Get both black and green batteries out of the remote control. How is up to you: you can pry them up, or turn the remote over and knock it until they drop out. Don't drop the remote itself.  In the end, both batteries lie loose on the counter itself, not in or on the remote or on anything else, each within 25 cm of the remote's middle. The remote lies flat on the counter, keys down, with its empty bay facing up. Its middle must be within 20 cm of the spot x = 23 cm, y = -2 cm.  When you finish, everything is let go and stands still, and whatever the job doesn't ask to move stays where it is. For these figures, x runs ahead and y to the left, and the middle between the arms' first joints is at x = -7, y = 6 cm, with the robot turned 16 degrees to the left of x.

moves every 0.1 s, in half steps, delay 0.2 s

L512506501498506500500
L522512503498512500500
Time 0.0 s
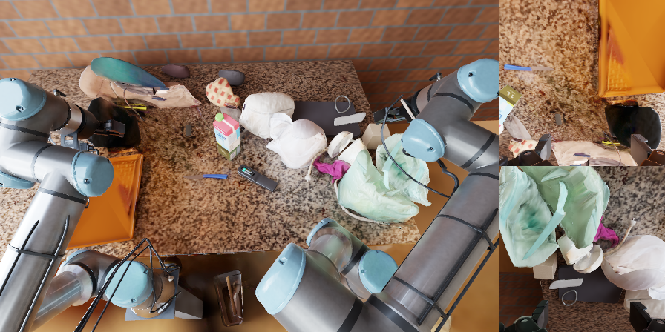C557 R601648384500587549400502496088 L394651376498589547400500495088

L556528507494530502500
L586542510490544504500
L630562514486566505500
L663580515482584507500
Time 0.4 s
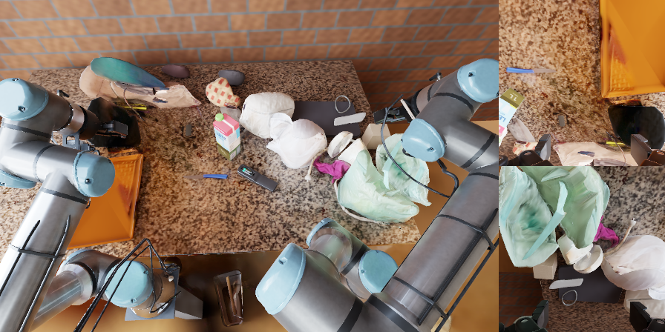C557 R601648384500587549400502496088 L396652376500589546400500500088

L689592517480598509500
L705602517478608509500
L713606518477612513494
L717608518477616515494
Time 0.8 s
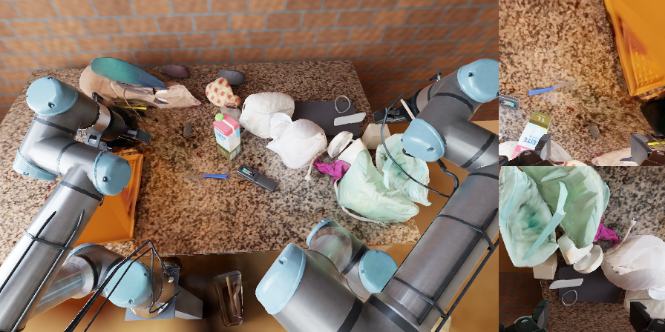C557 R601648384500587549400502496088 L414661378511592538405498532088

L719608516479616517492
L719608516481616519490
L721608518485616521494
L721608518489616524500
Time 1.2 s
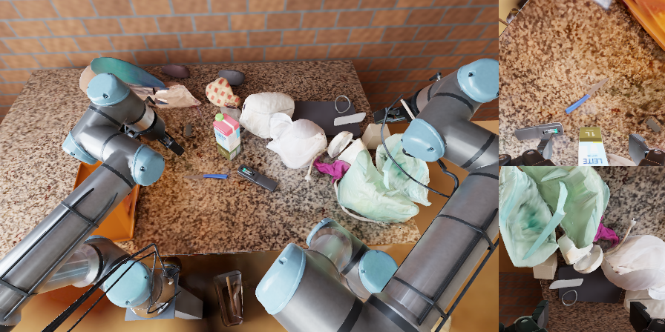C557 R601648384500587549400502496088 L440674381519596521430498572083

L721608518491616524500
L719608520495616526500
L719610520497616526500
L719610520501616526500
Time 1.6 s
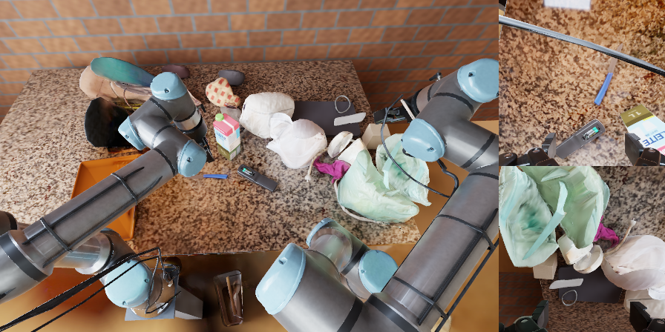C557 R601648384500587549400502496088 L466687383516598507472498596078

L709618520501610524495
L701628519503604522495
L667646516501582518495
L638662512501562514490
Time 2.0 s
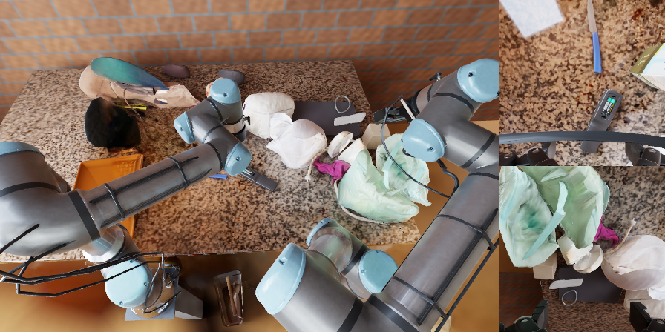C557 R601648384500587549400502496088 L492700386507600500519498598078

L604670509502538508500
L576674505502522506500
L552646504500512502500
L534620502500506502504
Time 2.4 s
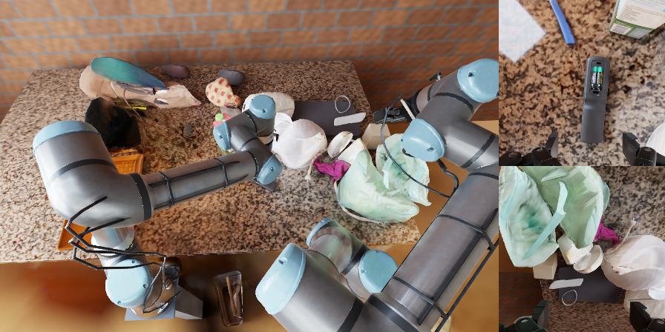C557 R601648384500587549400502496088 L509718388501600500546500589072

L520580501500502500505
L512550499500500500505
L506528498500500500505
L504514498
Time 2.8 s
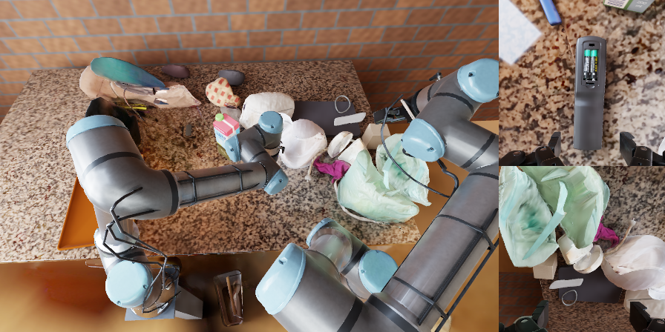C557 R601648384500587549400502496088 L514733389500600500549500587070

L502508498
L502504500
hold
hold
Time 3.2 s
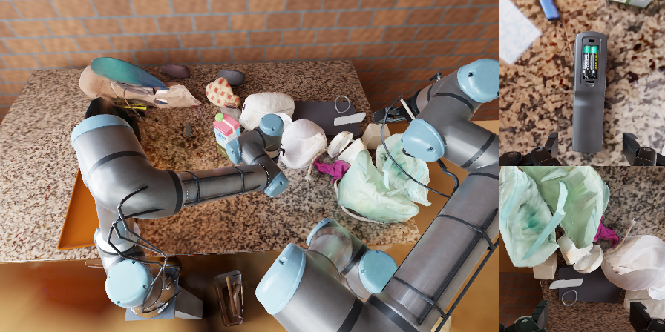C557 R601648384500587549400502496088 L515735388500600500549500587073

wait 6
L500510500
L500522500500502500500
L502548498500504500500
L502574498500506500500
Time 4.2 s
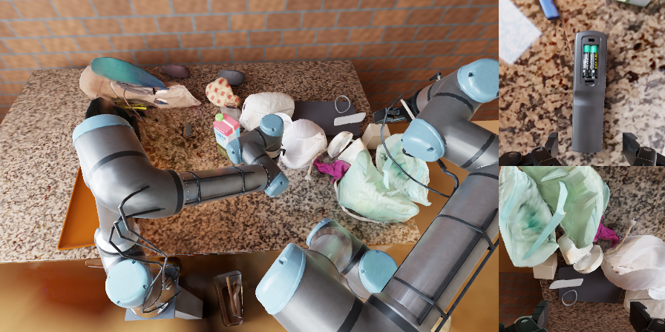C557 R601648384500587549400502496088 L515736388500600500549500587073

L502582498500506500500
L500582498
L500572498
L498562498
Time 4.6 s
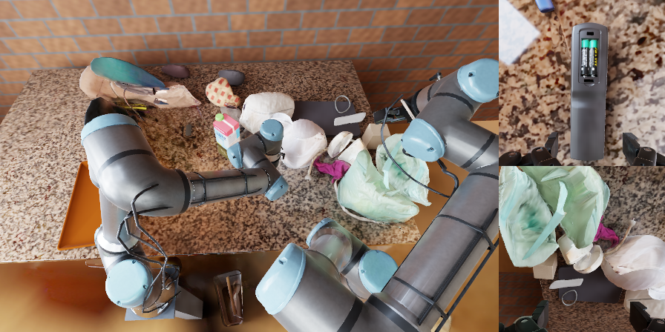C557 R601648384500587549400502496088 L516743389500600500551500586073

L498544498
L498530498
L498518498
L498510498
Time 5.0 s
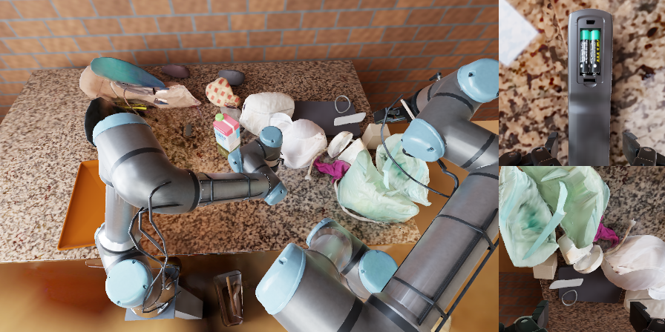C557 R601648384500587549400502496088 L516750388500600500552500586073

L500504500
L500500500
hold
hold
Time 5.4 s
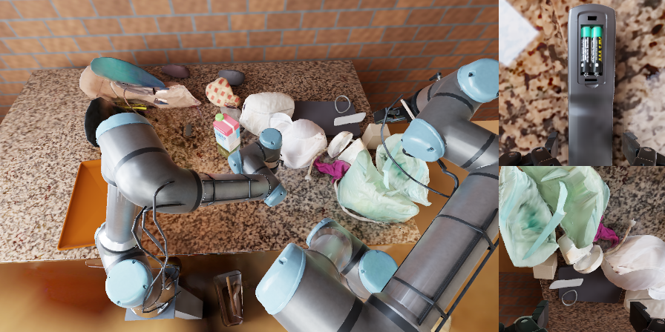C557 R601648384500587549400502496088 L515752388500600500552500585073

hold
L500498500500500500460
L500496500500500500460
L502496500500500500460
L502498500
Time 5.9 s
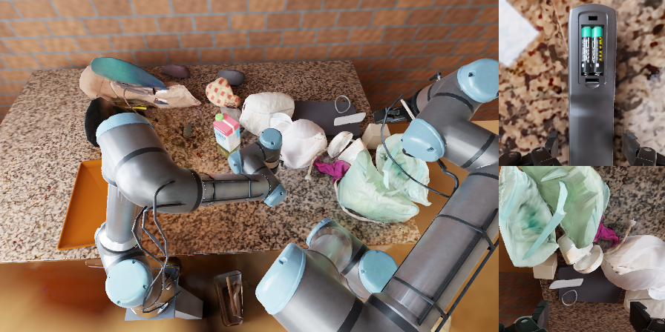C557 R601648384500587549400502496088 L515752388500600500552500585073

L502498500500500500460
L500498500500500500460
L500500500500500500460
L500500500500500500460
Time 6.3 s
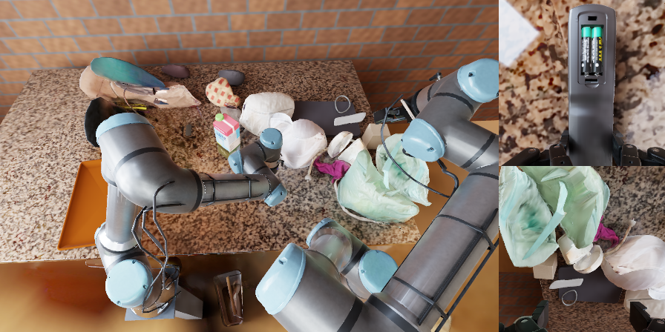C557 R601648384500587549400502496088 L515752388500600500552500585048

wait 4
L500486500
L500472500
L484442495500496500490
L468416489502490502490
L419426468502472504490
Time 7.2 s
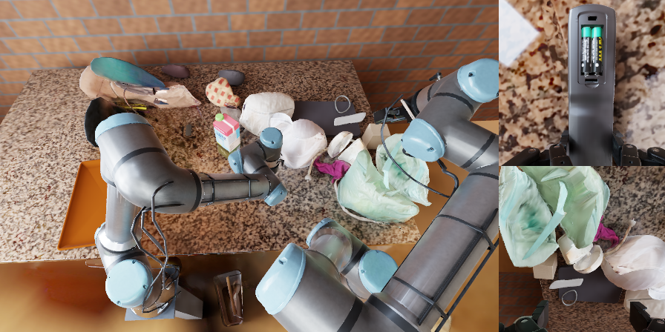C557 R601648384500587549400502496088 L515751388500600500552500585048

L374446450504456506490
L337468434504442508490
L311486423504434508490
L299494419502428510490
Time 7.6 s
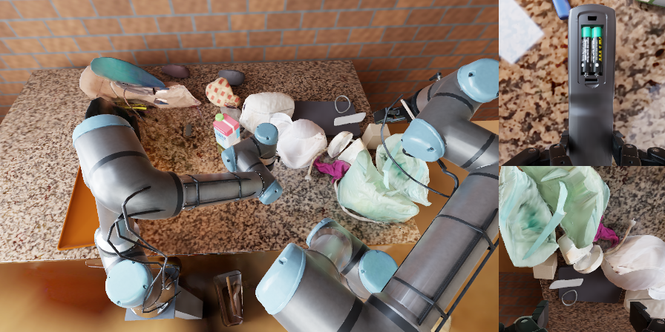C557 R601648384500587549400502496088 L508742385499600500544500590048

L294498417502426510490
L292500414502426510490
L292502414502426510490
L313518423499434524490
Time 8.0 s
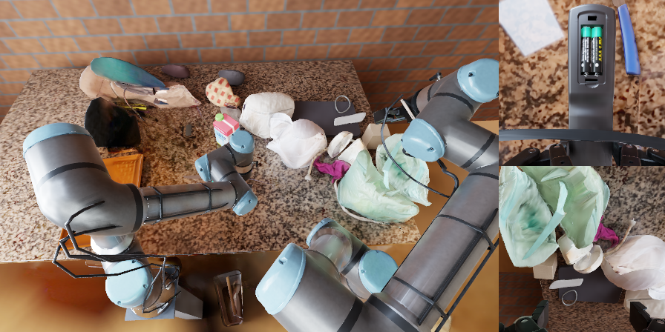C557 R601648384500587549400502496088 L485740376495600501517500599048

L339532433498444536490
L384554453493460560490
L421570468488476580490
L451558482483486603490
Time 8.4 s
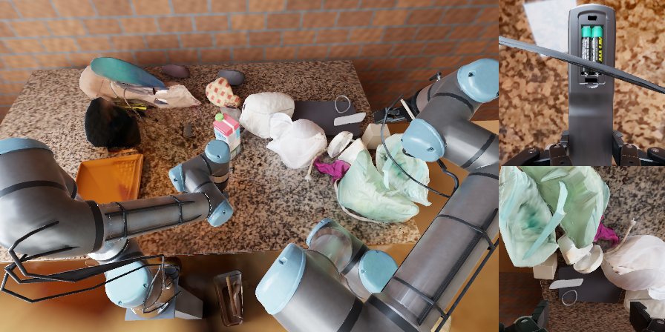C557 R601648384500587549400502496088 L463742366486599498489500599048

L470538491479494619490
L480520495476498627490
L486504497476500629490
L492498498479502609490
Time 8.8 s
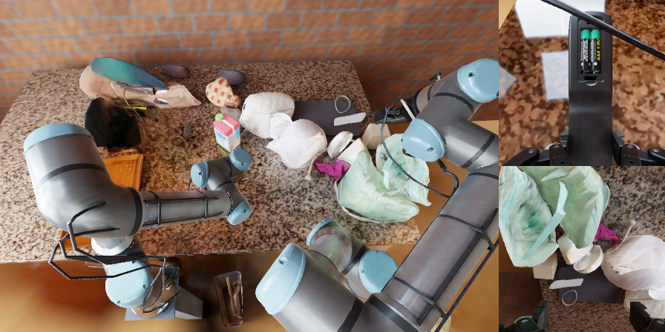C557 R601648384500587549400502496088 L455749363450586489480501598049

L496494500484502589490
L498496500489502560490
L498498500494502536490
L498486500493502522490
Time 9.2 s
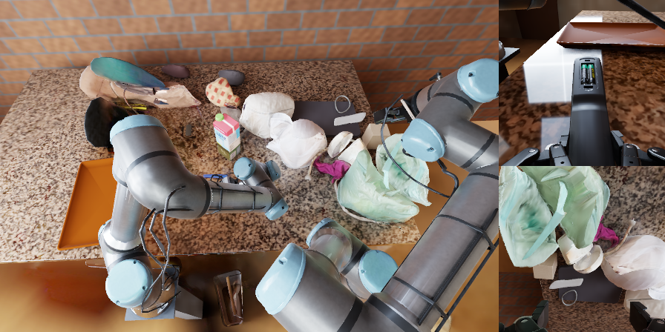C557 R601648384500587549400502496088 L454749363417553483480500598048

L498472500491504512490
L496448500468514507490
L494428500444522501490
L488416497404538494490
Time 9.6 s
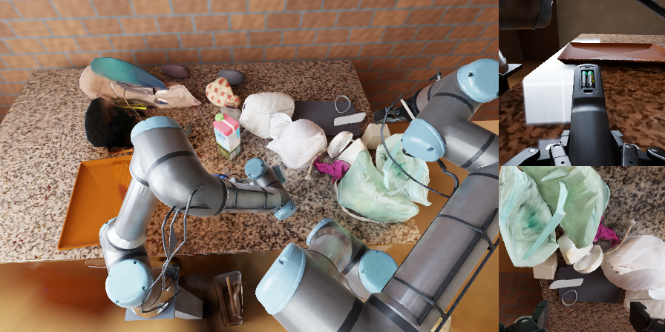C557 R601648384500587549400502496088 L454748363411543482481501598048

L482410497372550488490
L478412495347558483490
L476414497331564480490
L476418497323564478490
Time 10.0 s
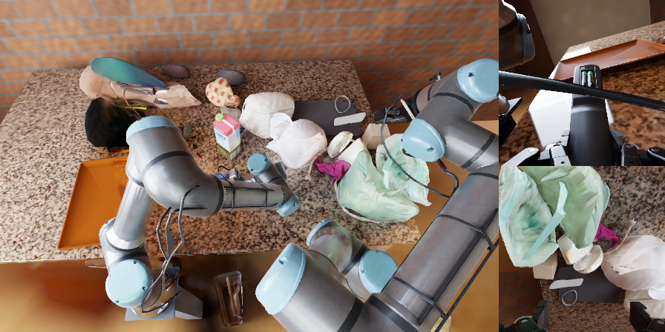C557 R601648384500587549400502496088 L453738363409537481495535594048

L476422497315562476490
L476424497309562473490
L476426497303560473490
L478432497297560473490
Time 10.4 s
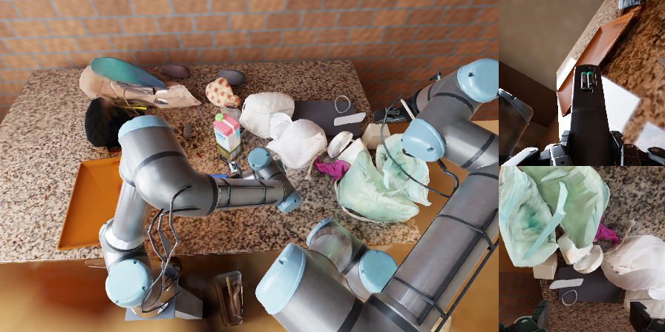C557 R601648384500587549400502496088 L450729362407532481518584550048

L480434497289558470490
L482440497283556470490
L482446497277556470490
L484452497283552470490
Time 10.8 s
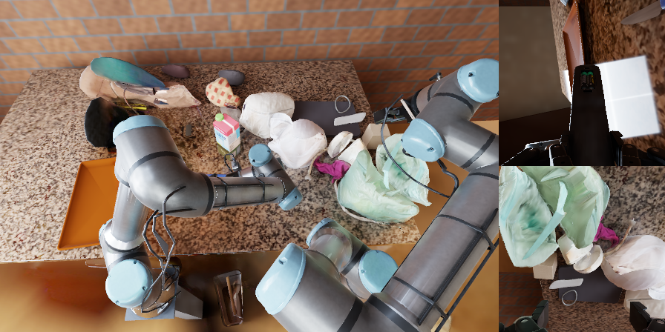C557 R601648384500587549400502496088 L448722362406527480531593481048

L486456497289548472490
L488464497317540476490
L490470500345534481490
L494478500387524485490
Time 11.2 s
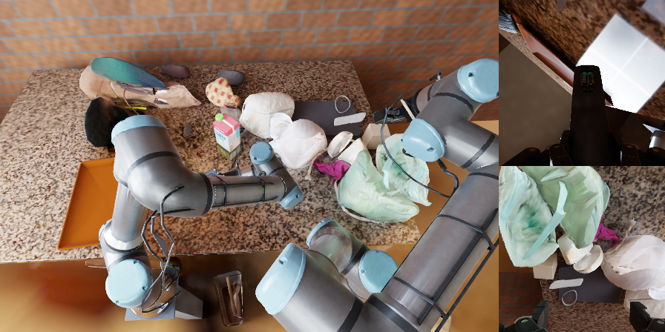C557 R601648384500587549400502496088 L447718362404522480529555422048

L496486500424516491490
L498492500458508494490
L498496500480504497490
L498498500490502500490
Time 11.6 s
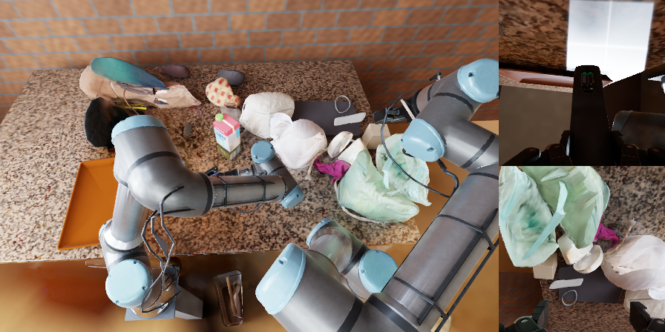C557 R601648384500587549400502496088 L446715361404518480521506402048

hold
hold
hold
hold
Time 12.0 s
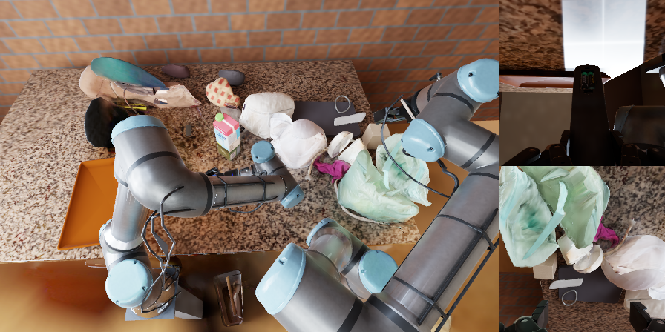C557 R601648384500587549400502496088 L446714361403517481520500402048

hold
L609596521
L718694544
L605592521
L453462488
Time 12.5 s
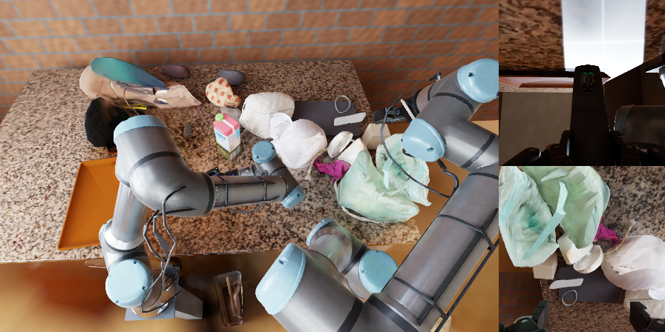C557 R601648384500587549400502496088 L449717362403517481520499402048

L395418475
L389410475
L524550503
L657688529
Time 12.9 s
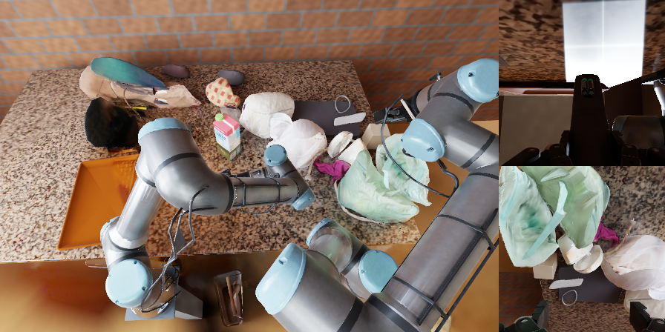C557 R601648384500587549400502496088 L454721363403517481519500402048

L573590513
L451452488
L419420480
L433432485
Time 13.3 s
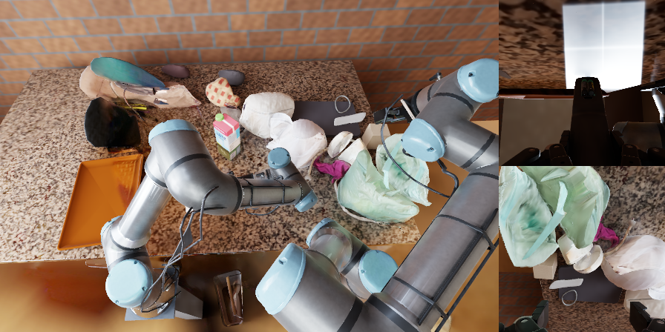C557 R601648384500587549400502496088 L460729365403517481520500402048

L464468490
L490494498
hold
hold
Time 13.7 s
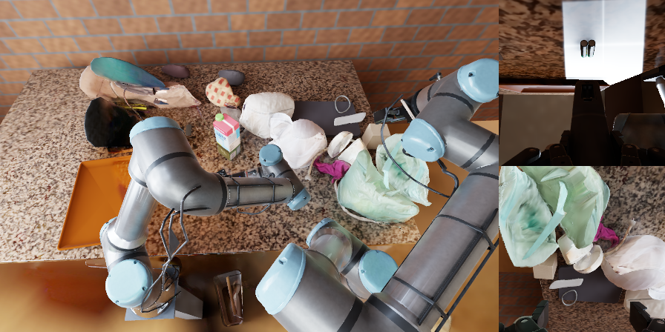C557 R601648384500587549400502496088 L452720363403517481520500402048

hold
L506502500512496501490
L514502501522494501490
L532504499552486502490
L550506500578478506490
L572510499616468507490
L590512500644458511490
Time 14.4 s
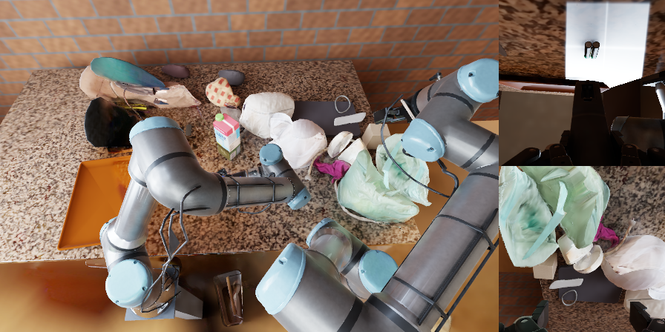C557 R601648384500587549400502496088 L453721363404518480522509403048

L604516501664448513490
L612518501675442516490
L616522501679434518490
L620526499683426520490
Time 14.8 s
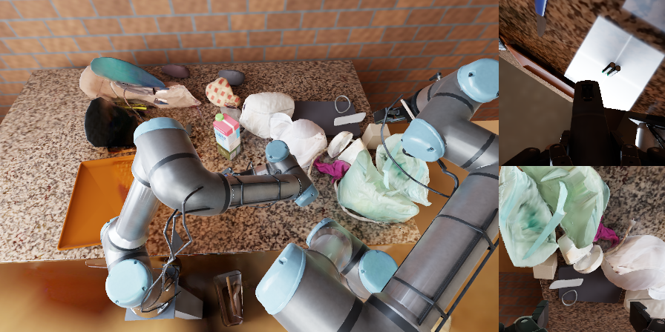C557 R601648384500587549400502496088 L463722363406527477534558426048

L624530500687418523490
L626534500689412523490
L630540500693404525490
L634546500695396527490
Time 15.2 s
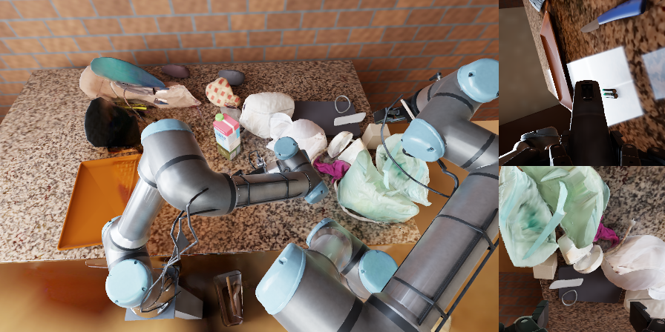C557 R601648384500587549400502496088 L475724363410537475540591489048

L638550500697386527490
L642556500701378529490
L638560500691376527490
L634564500685376524490
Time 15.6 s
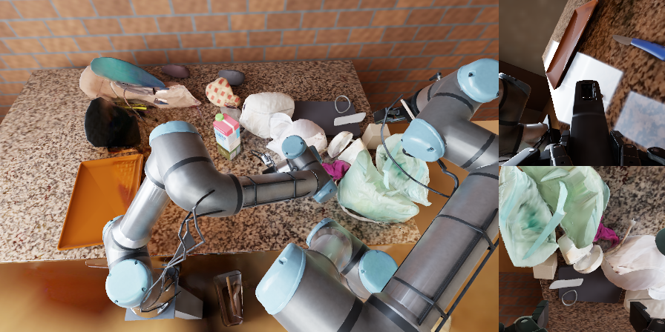C557 R601648384500587549400502496088 L487728363415546474526578556048

L616578501653394517490
L598592502626410508490
L576598501592434500490
L552598502560456493490
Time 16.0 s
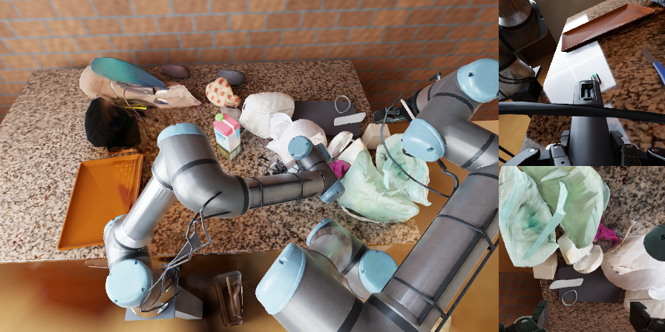C557 R601648384500587549400502496088 L499734364421556474492532594048

L530580499534476492490
L516564499516488493490
L508544498508494494490
L504528498
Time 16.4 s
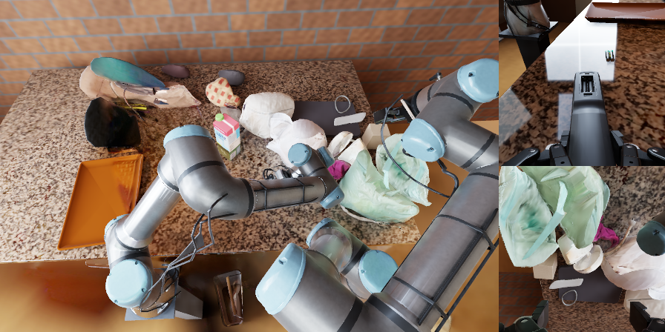C557 R601648384500587549400502496088 L507745364428565476470502596048

L502516498
L500510498
L500506498
hold
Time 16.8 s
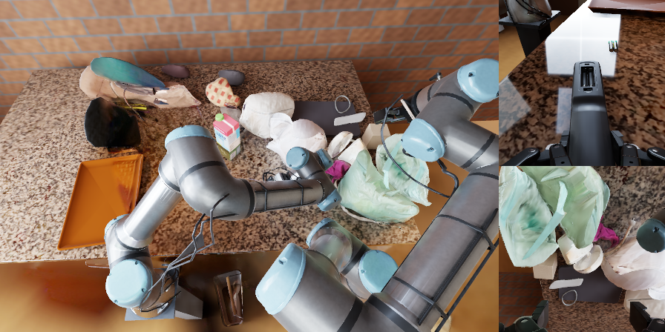C557 R601648384500587549400502496088 L507749364430567477469500595048

hold
hold
hold
hold
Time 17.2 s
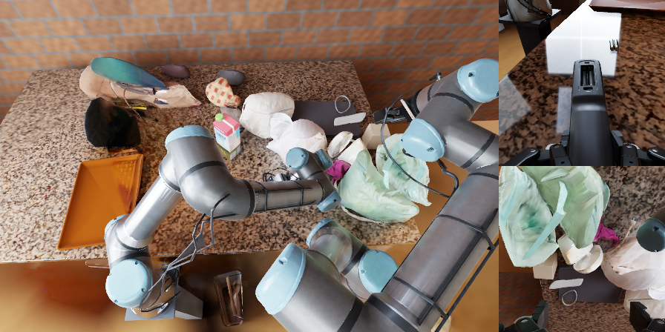C557 R601648384500587549400502496088 L507750364430567477469500595048

hold
L500498500500500500523
L500496500500500500523
L500496502500500500523
L500496502500500500523
L502478502502500496522
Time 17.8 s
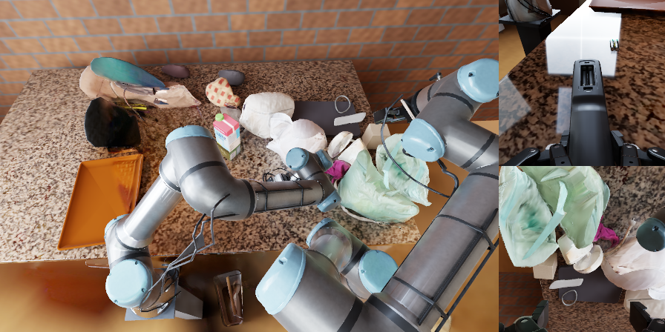C557 R601648384500587549400502496088 L507750364429567477469500595048

L502462502502500492506
L502420502505500484500
L500386500507500478500
L500382500507500476500
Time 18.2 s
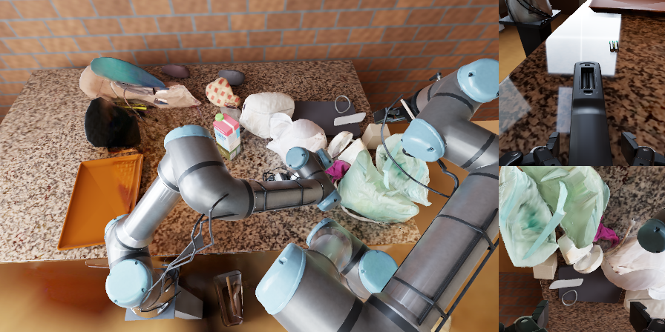C557 R601648384500587549400502496088 L508748364430568477469500595071

L500390500507500478500
L498422500505500484500
L498450502502500490500
L498472502
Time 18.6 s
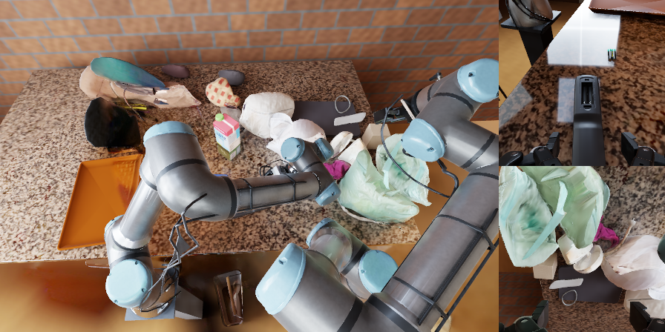C557 R601648384500587549400502496088 L508735364436574479469500595071

L498486502
L498494500
hold
hold
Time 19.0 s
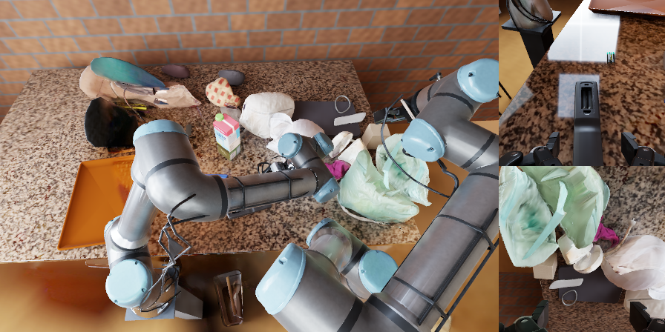C557 R601648384500587549400502496088 L508730364439576480469500595071

hold
hold
hold
hold
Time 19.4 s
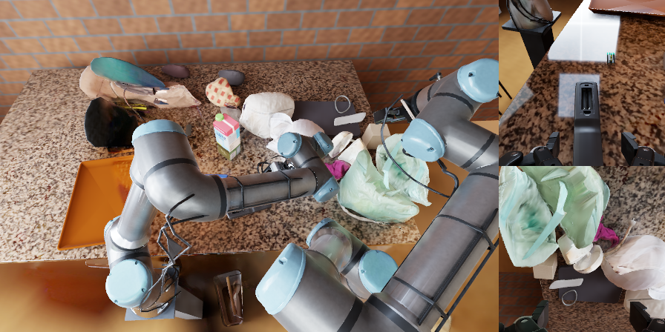C557 R601648384500587549400502496088 L508730364439576480469500595071

hold
hold
hold
hold
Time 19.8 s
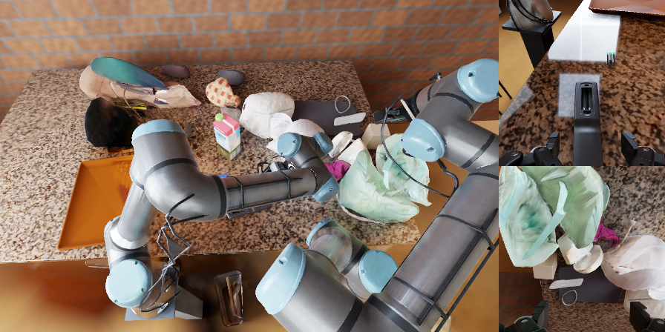C557 R601648384500587549400502496088 L508730364439577480469500595071

hold
hold
hold
hold
